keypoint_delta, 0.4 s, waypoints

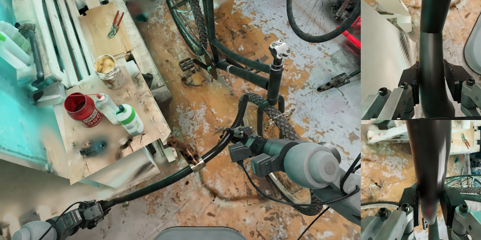R 96 737 252, -43 72 54, -24 -67 70, 24. L -355 941 40, 27 91 32, 48 16 -86, 27. Camera 997, -7 92 38, 100 8 0

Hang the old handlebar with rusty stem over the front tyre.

R590478473554514498564553469 L615565515539478477570496433
